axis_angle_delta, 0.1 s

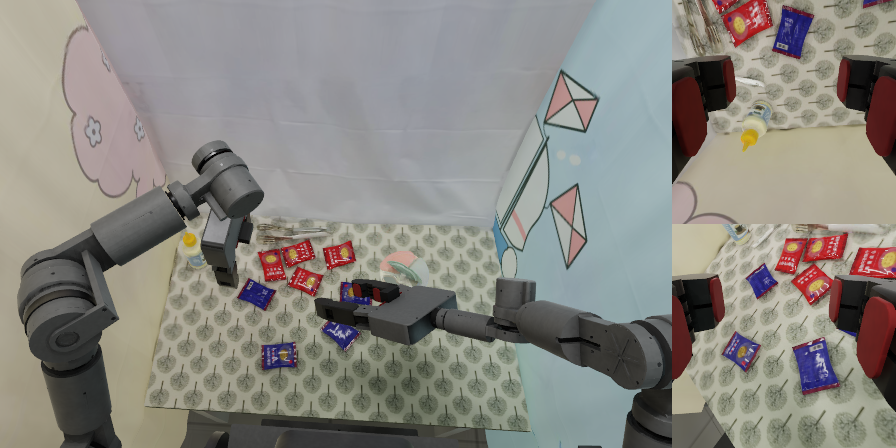R 423 20 201, 34 69 -64, 59 -68 -43, 106. L 485 280 267, 7 12 -99, -99 13 -6, 106. Camera 37 11 1261, 49 3 -87, 6 -100 0

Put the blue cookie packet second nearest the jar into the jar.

right position: -0.2 0.3 -1.2; rotation: 0.59 0.53 -0.61 0.8
left position: 0.0 0.0 0.0
